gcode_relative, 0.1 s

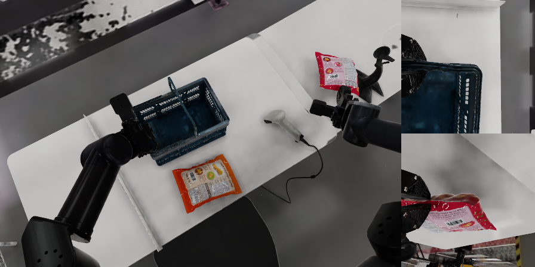R 357 -748 62, 51 -67 -54, 40 -37 84, 5. L 596 22 154, 38 -7 -92, -10 -99 4, 12. Camera 225 17 1068, 27 -17 -95, -54 -84 0

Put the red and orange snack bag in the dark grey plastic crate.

T1 G91 G1 X2.4 Y2.4 Z18.0 A-1.1 B-0.3 C3.8 S0.5
T2 G91 G1 X0.0 Y0.0 Z0.0 A0.0 B0.0 C0.0 S0.0
